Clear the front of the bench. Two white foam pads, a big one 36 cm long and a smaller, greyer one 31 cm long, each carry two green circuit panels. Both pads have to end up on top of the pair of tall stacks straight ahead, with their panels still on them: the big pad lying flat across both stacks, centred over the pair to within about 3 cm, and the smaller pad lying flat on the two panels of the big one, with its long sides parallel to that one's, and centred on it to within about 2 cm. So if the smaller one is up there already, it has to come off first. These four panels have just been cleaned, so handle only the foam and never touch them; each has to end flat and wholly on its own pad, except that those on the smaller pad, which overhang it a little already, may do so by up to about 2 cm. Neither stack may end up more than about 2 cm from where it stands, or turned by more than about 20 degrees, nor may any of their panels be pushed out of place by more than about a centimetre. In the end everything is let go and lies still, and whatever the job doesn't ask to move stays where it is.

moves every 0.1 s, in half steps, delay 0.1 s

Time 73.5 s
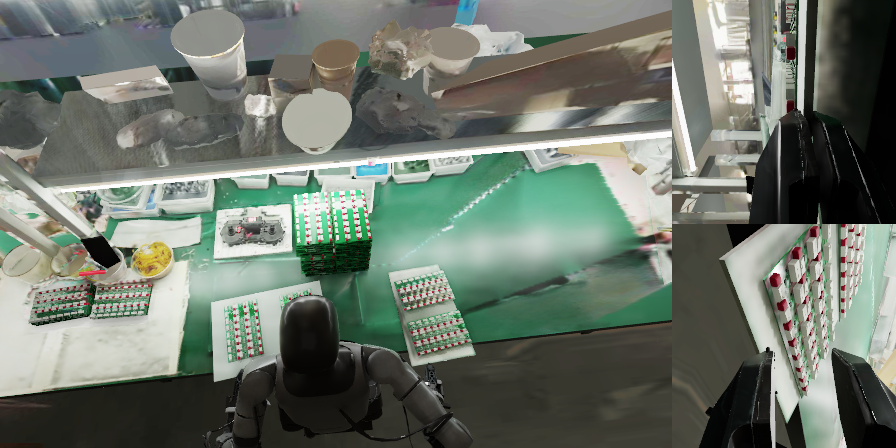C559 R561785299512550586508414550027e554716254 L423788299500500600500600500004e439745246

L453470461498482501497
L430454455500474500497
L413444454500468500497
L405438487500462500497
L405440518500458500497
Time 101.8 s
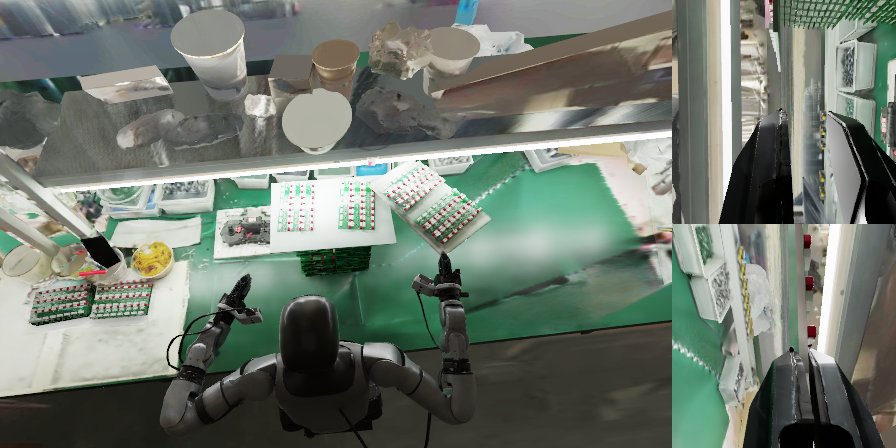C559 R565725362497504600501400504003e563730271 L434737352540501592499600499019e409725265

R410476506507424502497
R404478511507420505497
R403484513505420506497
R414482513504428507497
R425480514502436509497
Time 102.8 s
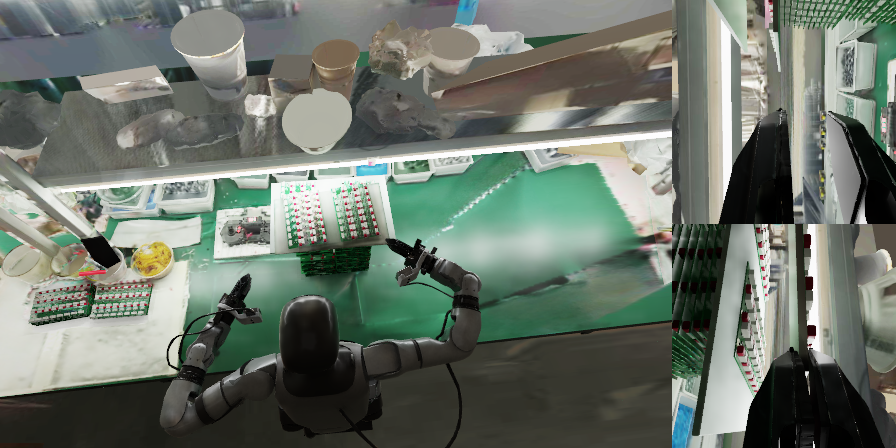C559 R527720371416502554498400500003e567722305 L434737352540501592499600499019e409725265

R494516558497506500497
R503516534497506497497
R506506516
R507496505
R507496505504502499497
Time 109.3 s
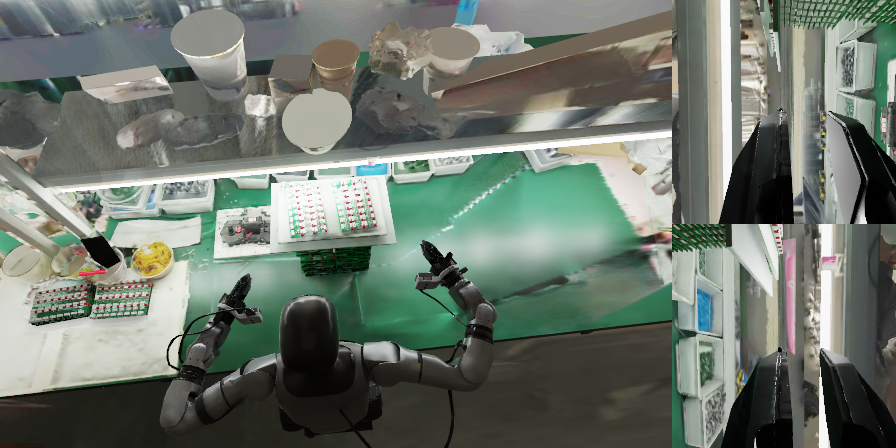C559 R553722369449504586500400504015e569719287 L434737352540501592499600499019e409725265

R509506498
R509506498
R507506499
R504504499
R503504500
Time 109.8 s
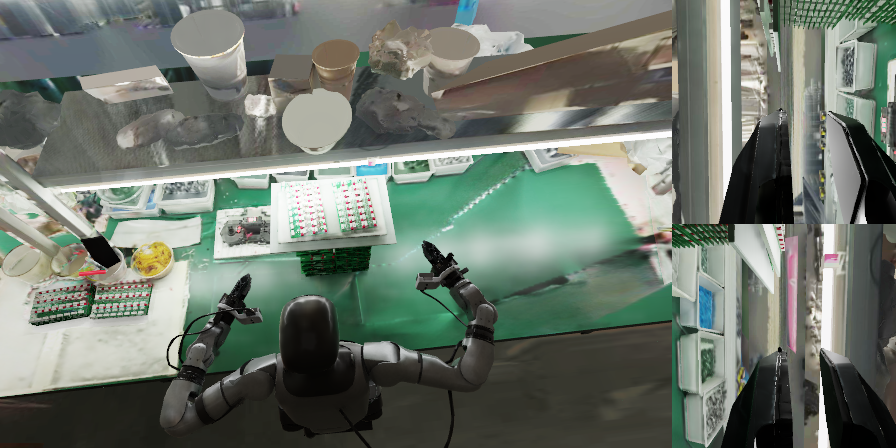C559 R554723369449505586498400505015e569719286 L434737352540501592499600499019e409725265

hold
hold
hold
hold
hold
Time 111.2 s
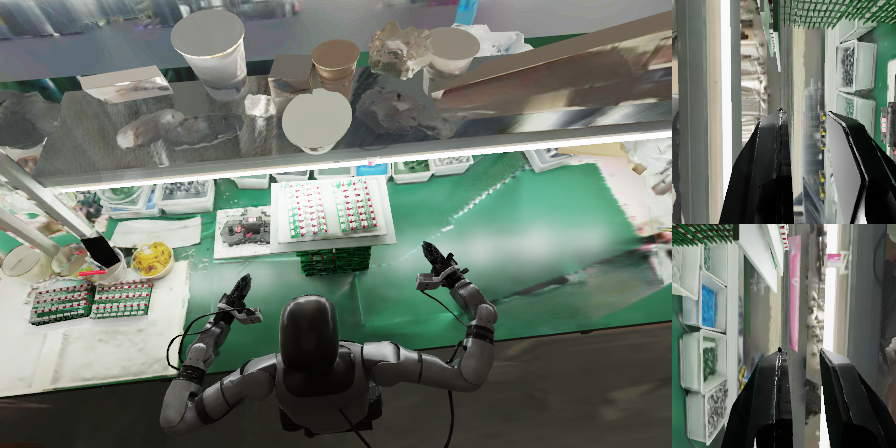C559 R554723369450506586498400506015e569719286 L434737352540501592499600499019e409725265

done
